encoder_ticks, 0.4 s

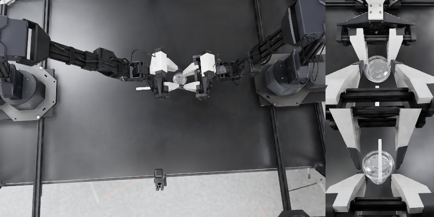R joints -1 11 65 0 -53 0, 2 -90 53, 1 92 -40, 100 -1 0, 32. L joints 0 22 26 0 -19 1, 3 -82 87, 0 -88 -47, -100 0 -1, 47. Camera -313 -14 971, 24 -1 -97, -6 -100 -1
2033,2179,2787,2043,1448,2048,32,2050,2293,2341,2049,1832,2054,47

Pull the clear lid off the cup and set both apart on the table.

2033,2179,2787,2043,1449,2048,31,2051,2279,2344,2056,1829,2049,43
